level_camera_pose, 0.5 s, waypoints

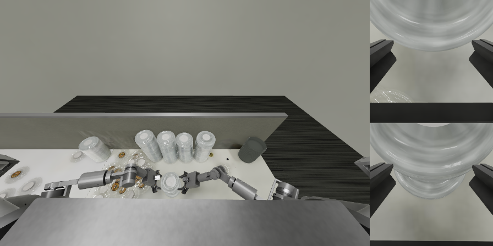R -43 916 238, -63 77 7, 12 1 99, 74. L -194 913 242, 32 95 3, 7 1 -100, 74. Base. Camera 1042, 0 71 71, 100 0 0
R489729309437577507512501599074 L452728310532595503507501400074 B500500500

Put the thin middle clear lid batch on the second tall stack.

R485698317437578507512501599074 L447697318532595503507501400074
